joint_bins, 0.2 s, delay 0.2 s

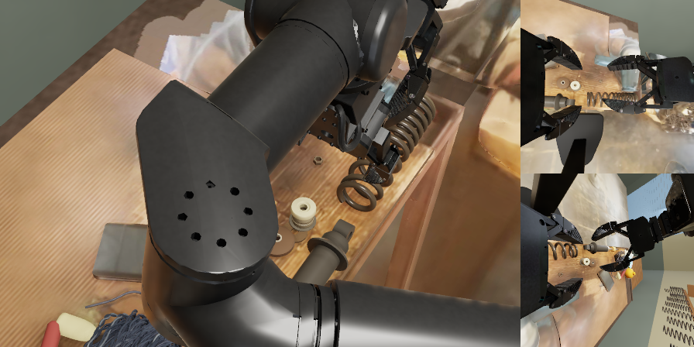R joints -57 -75 60 -125 -59 28 43, 378 -98 136, 6 82 -56, 99 -10 -5, 83. L joints -107 29 -90 -119 105 71 15, 360 -26 131, 20 -33 -92, -98 -8 -18, 85. Camera 83 561 885, 35 -53 -78, -84 -55 0

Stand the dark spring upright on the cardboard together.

131 123 129 133 131 114 139 204 123 119 122 132 135 123 135 208
